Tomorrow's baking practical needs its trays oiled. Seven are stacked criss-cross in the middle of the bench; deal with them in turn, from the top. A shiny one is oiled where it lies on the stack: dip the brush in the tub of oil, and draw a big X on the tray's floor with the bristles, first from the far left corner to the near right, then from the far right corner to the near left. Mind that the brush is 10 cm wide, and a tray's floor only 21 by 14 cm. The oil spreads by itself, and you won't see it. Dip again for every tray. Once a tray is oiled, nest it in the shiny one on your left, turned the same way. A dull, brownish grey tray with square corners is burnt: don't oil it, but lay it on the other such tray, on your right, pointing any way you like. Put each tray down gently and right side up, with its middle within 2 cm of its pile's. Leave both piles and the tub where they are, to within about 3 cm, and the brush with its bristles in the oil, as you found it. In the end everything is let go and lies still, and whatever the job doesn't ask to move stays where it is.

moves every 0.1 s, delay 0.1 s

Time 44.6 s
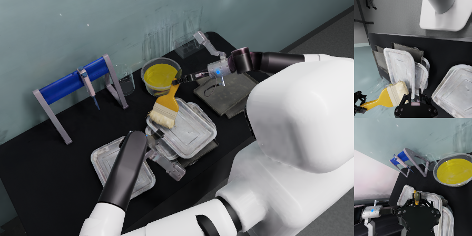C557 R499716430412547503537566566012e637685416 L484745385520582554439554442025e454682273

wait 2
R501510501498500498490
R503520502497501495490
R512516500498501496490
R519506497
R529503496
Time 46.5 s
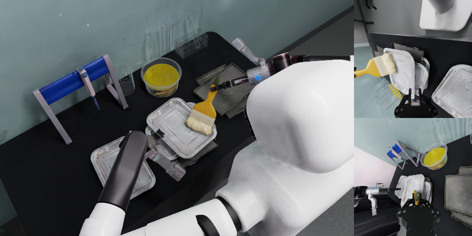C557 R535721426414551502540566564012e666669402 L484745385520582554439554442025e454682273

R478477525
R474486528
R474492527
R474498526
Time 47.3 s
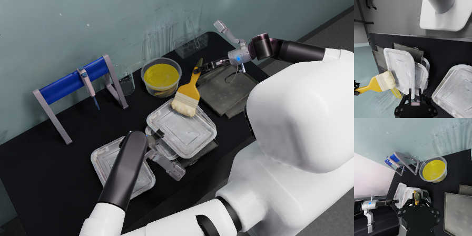C557 R519718445414551502540565564012e650680412 L484745385520582554439554442025e454682273

R497514493
R499505481
R501502469
R502502464
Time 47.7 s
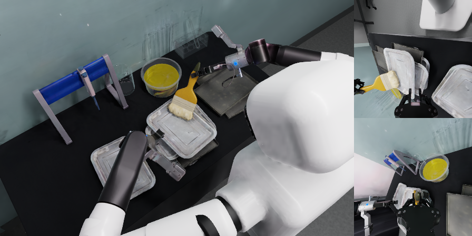C557 R517721441414550503540566564012e649682411 L484745385520582554439554442025e454682273

R501502466
R502502466
R502501464
R501502465
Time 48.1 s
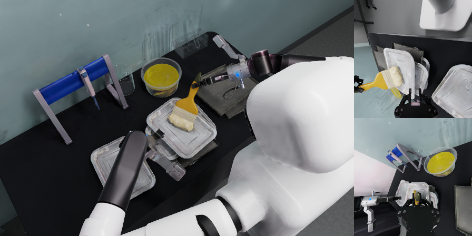C557 R518721428414550503540565564012e653682409 L484745385520582554439554442025e454682273

R501502465
R502502466
R502502472
R501502481
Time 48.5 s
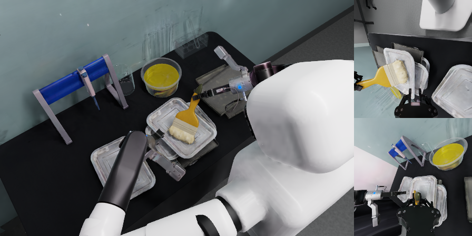C557 R518721415414550503540566564012e655681408 L484745385520582554439554442025e454682273

R501501486
R501486495
R500471505
R498475508
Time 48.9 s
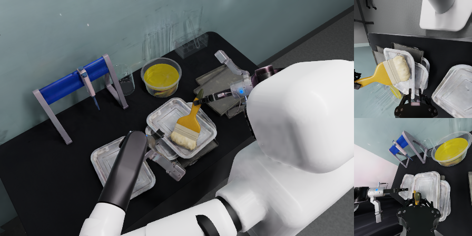C557 R519719410414551501541566563012e656681407 L484745385520582554439554442025e454682273

R499489504
hold
hold
hold
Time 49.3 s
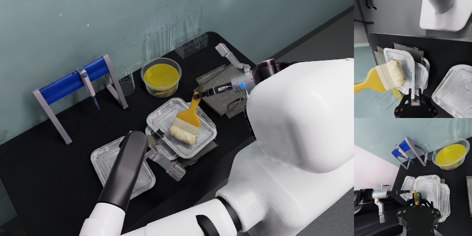C557 R519715412414551502540566564012e656680408 L484745385520582554439554442025e454682273

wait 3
R495499514 L504504503
R490498528 L508508505
R491496529 L507508504
R491496528 L504508503
R489497532 L503509504
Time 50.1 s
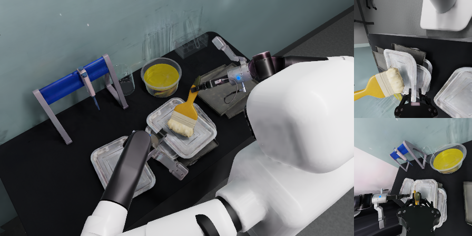C557 R516715421414551502540566564012e652681410 L486746387521581554438554443025e454684275

R488496537 L505511504
R488496537501503500490 L506513505
R488496537501504500490 L506515506
R488496535501503500490 L507515505
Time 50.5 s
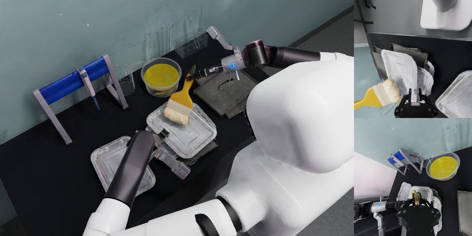C557 R512714433414551503541565563012e647682413 L488750389520581554438554442025e455687277

R488496536501503500490 L505510503
R488495536502503500490 L502506501
R488496535502503500490 L500504501
R488496535501503500490 L500504500499500500483
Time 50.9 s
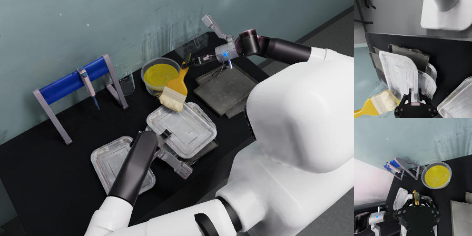C557 R508713449415552508545564563012e639684416 L490754391520582554438554442025e456689279

R488497535501503500490 L500502500499500500483
R490497530e479504505 L499501500500500500490
R490497530501503500490e478504504 L499501500500500500489
R488497534500504500490 L499501500500500500489
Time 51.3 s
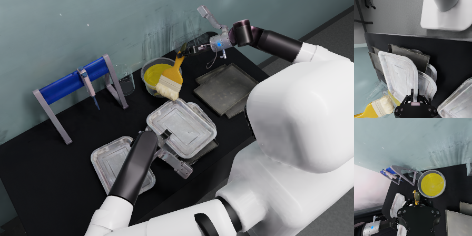C557 R504712462416553512548562562012e630684418 L490754391521582554438554442011e456690280

R492497521 L499501499500499501490
R493496519501502500490 L499494500502499498490
R492499523 L501486500504500495490
R491498525501502500490 L500476501507500493490
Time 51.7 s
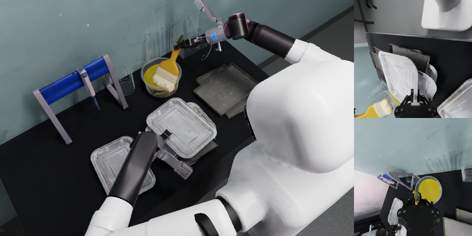C557 R501712472416553515550561561012e623684420 L490753391522580555440556443011e456689278

R492498523 L500470502509500492490
R492498519500502500490 L499469501509500491490
R494498519 L500469501509500491490
R495498513501501499490 L486481493505501495490
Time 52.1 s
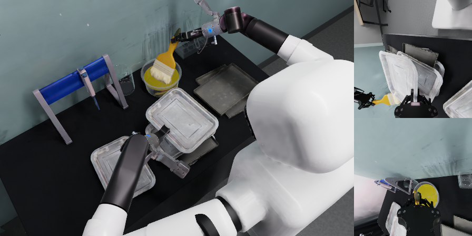C557 R498711481417553517551561560012e616682421 L491742391532570564448570451011e455684272

R496499510 L473494485501502499490
R496499508 L465500483500501501490
R498500506 L476499489
R498500506 L476499488500501500490
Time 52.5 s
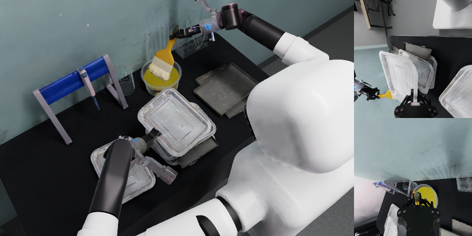C557 R496711484418554518552560560012e612680422 L482739386536567565448572454011e455678266

R498500506500501500490 L472498485501503500490
R498500507 L463499483500502501490
R498500505 L476499489
R498500504 L476498490501501501490
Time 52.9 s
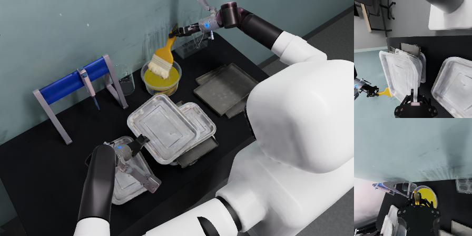C557 R496711487418553519553560560012e610679422 L472739379539567563446572456011e455675263

R498500504 L472496487502502500490
R498500505 L464497484500501501490
R499500504 L475498490
L476497491501501500490
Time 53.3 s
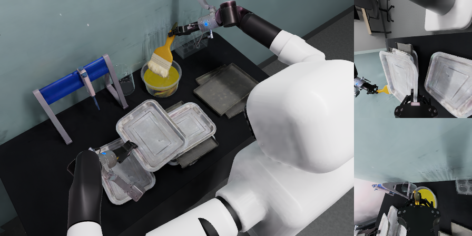C557 R495711488418553519553560560012e608678422 L461739373541567562445572458011e455672261

L472496487501503500490
L465497485501502501490
L476496492
L478504492501501500490
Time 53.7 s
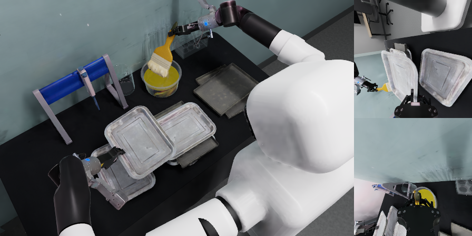C557 R495711489418553519553560560012e608678422 L451739367543567560443572460011e455672261

L475510489
L471512488501501500490
L482508492
L487509496500501500491
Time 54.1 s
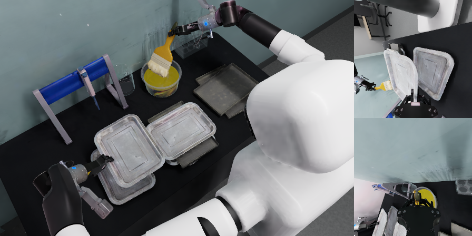C557 R495711489418553519553560560012e608678422 L441743362544567559442572462010e455675263

L488511496
L489511497501501499492
L491508498501501500492
L492506499501500500492e497497507
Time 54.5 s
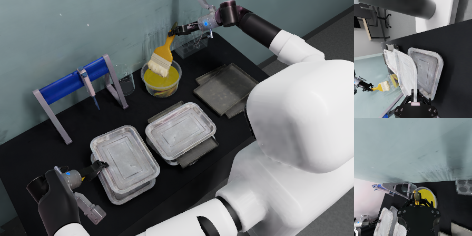C557 R495711489418553519553560560012e608678422 L437748359546567558441572463009e454677266

L494504500e497496506
L494503499
L495502500
L495503500
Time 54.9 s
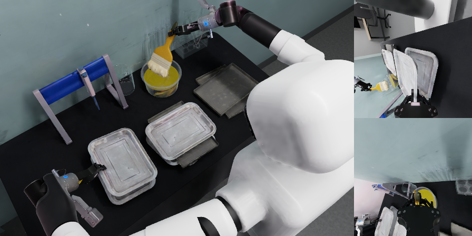C557 R495711489418553519553560560012e608678422 L434751358546567558441572463009e454676268

L495503500501501500492
L496502501
L498500503
L500498503
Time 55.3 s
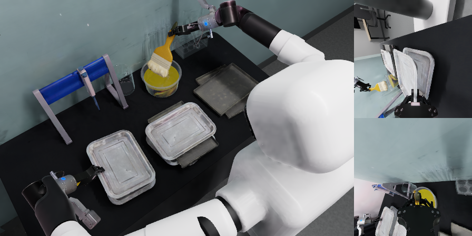C557 R495711489418553519553560560012e608678422 L432753357546567558441572463009e453677270

L500498503
L500498502
L500498502
L500498502
hold
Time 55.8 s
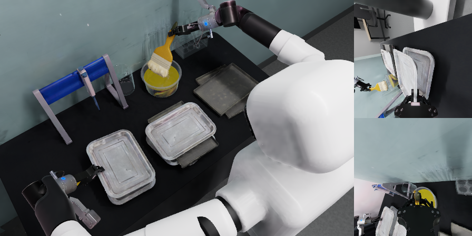C557 R495711489418553519553560560012e608678422 L432753358546567558441572464009e453677270

hold
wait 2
L501507501500501501492
L501514501
L501522499498500501492
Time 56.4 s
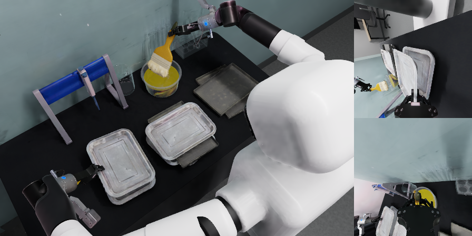C557 R495711489418553519553560560012e608678422 L432753359546567558440572465009e453678271

L501526498497500502492
R500512499500501500490 L501523498
R499524499 L501518498
R500537497 L500511497499500499514
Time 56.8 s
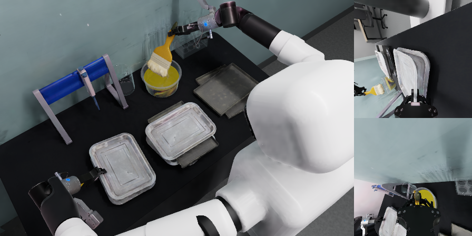C557 R495713489418553520553560560012e608679421 L433761359545569557438570464009e454681273

R501540498 L500506497499500499506
R501538499 L500504498
R501532499 L495503496
R500527499 L490503492
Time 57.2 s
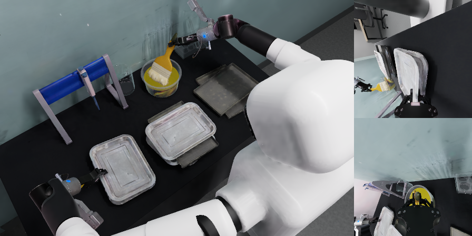C557 R495726489418553520553560560012e606683420 L432763358546568557439571464015e454682275

R500508499 L484502489e497495509
R501491499 L481501488e497496511
R500471499 L485492491
R500459501 L492484496
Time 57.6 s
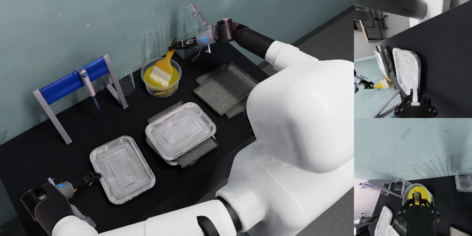C557 R495728488418554519554560559012e606684420 L427763355546568557439571464015e453681277

R499459502 L510486504497502500512
R500464502 L524492512495503500512
R500468501 L532493517495504499508
R498481489500496500490e502499500 L532494515494504499500
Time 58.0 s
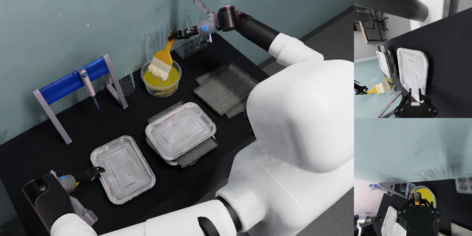C557 R495714488418554519554560559012e608680421 L432758358547571553439569462025e452678276

R496495477500491501490e503503499 L531495515494505499500
R495504472499488501490 L532494516494505499500e497494508
R500506484499493499490 L519496510497503499500e497492507
R499504484499494500490 L519497508496503500500
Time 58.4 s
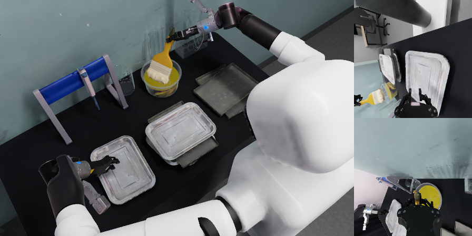C557 R493712480416554509546561565012e609680421 L444755365551573545438568460025e452677277

R496503475499490501490 L524498511494503500500
R496505471499488500490 L530494515495505498500
R496506470499488499490 L527495514495504499500
R494505467499487500490 L525497513495504500500
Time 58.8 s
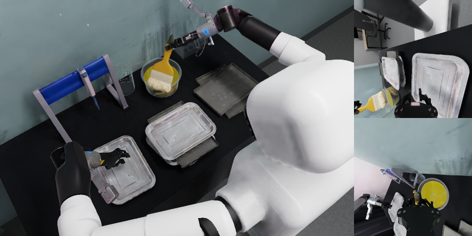C557 R492713471415553498537562569012e609679422 L453753370554575538438566459025e451677280

R493504471499489501490 L521497510496504500500
R493505471499489500490 L518498508496503500500
R493505466499488500490 L518498508495502500500
R494505469499489500490 L517498507496503500500
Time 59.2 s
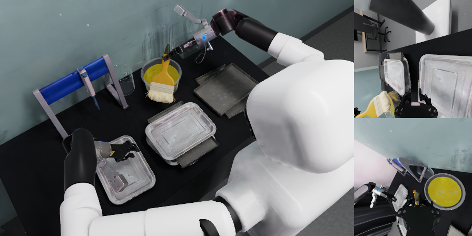C557 R489715457417553481523563574012e607679422 L462752375556577531437564457025e450674286

R494506469499489500490e494493501 L515498506497503500500
R493506467499488500490e492492501 L514499506497502500500e498488514
R494506469500489500490 L512500505497502500500e498486515
R496503483500494500490 L506500502498502501500
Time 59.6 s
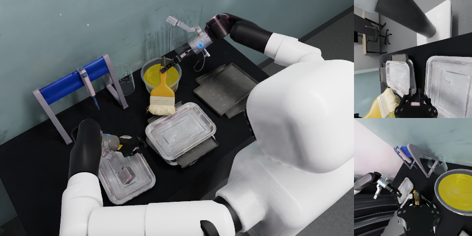C557 R487718443422552466510564576012e605677422 L469750379558577527436563456025e449671291

R496503485500495500490 L504501502498501501500
R496504484500494500490 L506501502
R496505483500494500490 L507500502498502500500
R497504487500496500490 L506501501e500490510
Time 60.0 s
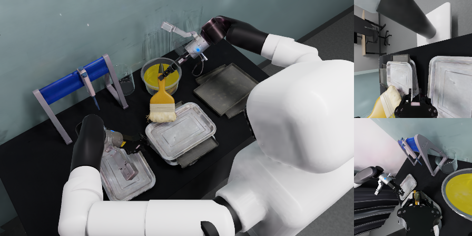C557 R486719436425552459503565576012e602677421 L472750380558578524436562456025e449668295

R498502490499497501490 L504501501e500488509
R498502491499497501490 L501501500
R498504492e497495501 L503500501498501500500
R499504493500498499490e497494501 L504501501
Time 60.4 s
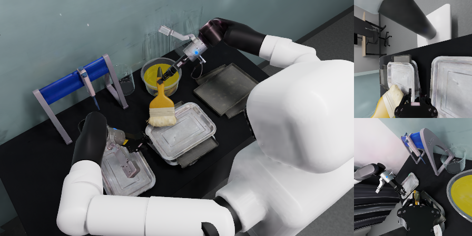C557 R485720432426551455499565576012e601677421 L474749382559578523435562456025e449665297

R500503494501497499490 L504501501
R498501493 L504502500e501491508
R499502496500499500490 L503502500499501501500e501489508
R499500497 L499501498
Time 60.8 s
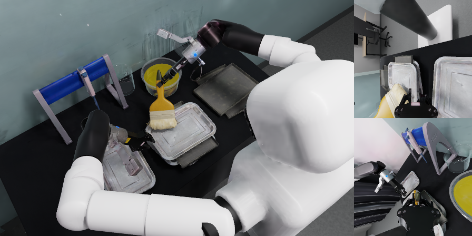C557 R484721430428552454498565576012e600675421 L476749383559578522435562455025e449664300

hold
L499502498
L499502498
L499502498
L499502499
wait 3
R501511499
R502522499
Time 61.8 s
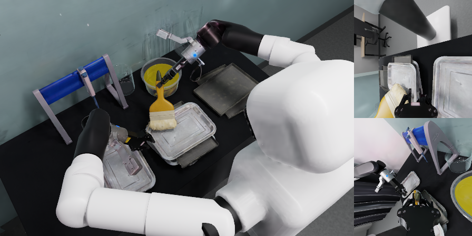C557 R484721429428551453497565576012e600676421 L475749383559578521434561456025e449662301

R512518498
R519507498
R529502500
R536502500
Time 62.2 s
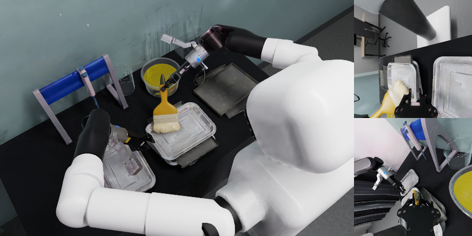C557 R489726429428551453497565576012e605678421 L475749383559578521434561455025e449662301

R533502501
R532502501
R535501500
R532501501
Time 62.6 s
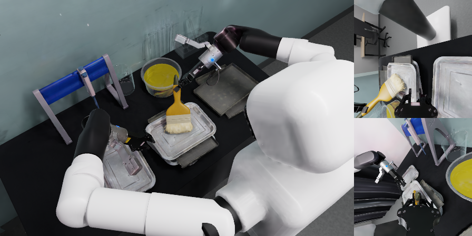C557 R502726429428551453497565576012e618677422 L475749383559578521434561455025e449662301

R532501500
R535501498
R526502500
R516502500
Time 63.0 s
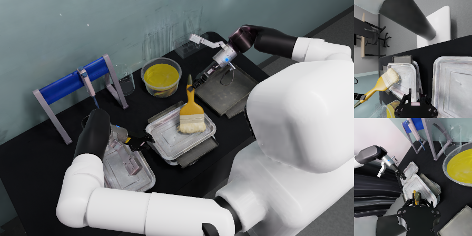C557 R515726429428551454497565576012e629676421 L475749383559578521434561455025e449662301

R513501498
R505489505
R495477512
R484478522
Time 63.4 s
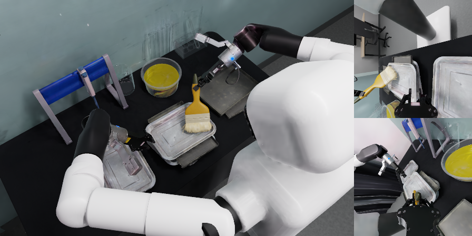C557 R518724430428552453498566575012e631675421 L475749383559578521434561455025e449662301

R480486529
R486494520
R485503518
R483511523
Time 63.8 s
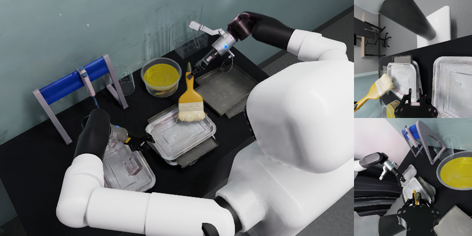C557 R513719439428551453497565576012e623673423 L475749383559578521434561455025e449662301

R488509516
R494511506
R497516503
R496514493
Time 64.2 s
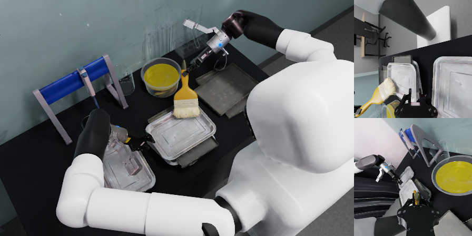C557 R508724445428551454497565576012e613674423 L475749383559578521434561455025e449662301

R493506482
R491501471
R490501466
R492502469
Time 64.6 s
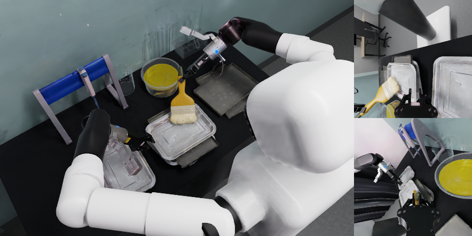C557 R504726438428552454498565576012e615676423 L475749383559578521434561455025e449662301

R491502469
R490501467
R491502469
R492502469
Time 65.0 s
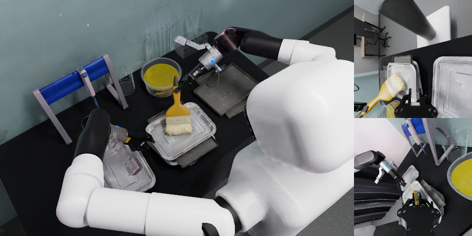C557 R500726426428551454498565576012e618679422 L475749383559578521434561455025e449662301

R491501470
R494502474
R496502483
R496501486
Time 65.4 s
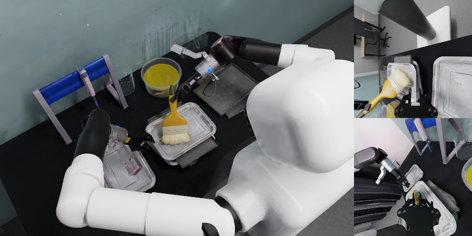C557 R496727416428551454498565576012e619681421 L475749383559578521434561455025e449662301

R499486494
R503471502
R501475506
R500489504
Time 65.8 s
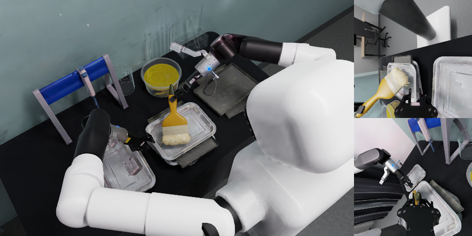C557 R496721414428552453498565576012e619680421 L475749383559578521434561455025e449662301

hold
hold
R504500512500506500490 L502504501
R507499526500513501490 L505507503
R510498534500517501490 L506509503
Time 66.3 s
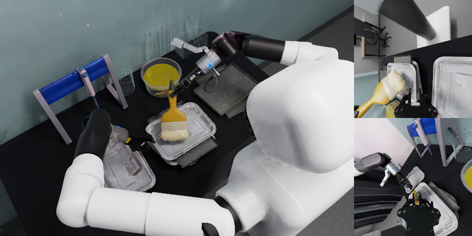C557 R497719418425551458502565576012e621679421 L476750383559578521434561455026e450663301

R512498534499517500490 L506509503
R508498521500511500490 L503506502e502495509
R508498521500512500490 L504506502e502493510
R509496527499516501490 L502507503
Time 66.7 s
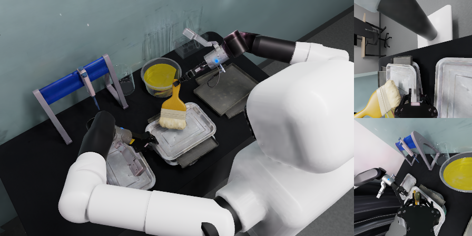C557 R500718431418551475518565574012e629680420 L479754383559578521435561455026e450663304

R512497533500519501490 L507511507
R511498532500519500490 L511517509
R510498528499518500490 L510513505499500500495
R510496528500518501490 L505507502499500500495
